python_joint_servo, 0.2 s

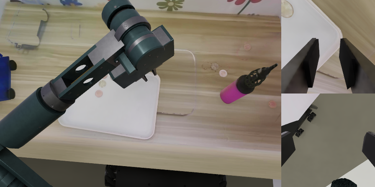R joints -32 44 92 -111 82 158 -2, 341 -491 410, 2 1 -100, 67 -74 1, 80. L joints -127 -93 141 -83 -30 99 -89, 520 117 83, 6 -16 -98, 55 -82 17, 23. Camera 333 121 585, 25 3 -97, 3 -100 -2
right.servo_j([-0.557, 0.772, 1.603, -1.932, 1.437, 2.757, -0.033])
right.gripper.move(0.080)
left.servo_j([-2.217, -1.623, 2.462, -1.449, -0.531, 1.720, -1.561])
left.gripper.move(0.023)

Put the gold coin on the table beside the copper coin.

left.servo_j([-2.216, -1.570, 2.473, -1.443, -0.530, 1.764, -1.526])
left.gripper.move(0.029)
